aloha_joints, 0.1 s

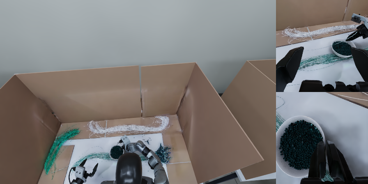R joints -65 -5 34 20 72 61 -25, 297 102 51, 31 55 -77, 58 -76 -31, 3. L joints 11 19 78 -40 -23 49 -82, 156 288 179, 91 -33 -26, -33 -94 4, 82. Camera -67 -36 1089, 68 0 -73, -2 -100 -2
[0.197, 0.325, 1.357, -0.694, -0.402, 0.859, -1.429, 1.00, -1.141, -0.086, 0.586, 0.342, 1.255, 1.072, -0.429, 0.04]

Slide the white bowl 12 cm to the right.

[0.197, 0.325, 1.357, -0.694, -0.402, 0.859, -1.429, 1.00, -1.141, -0.083, 0.578, 0.338, 1.261, 1.080, -0.446, 0.00]
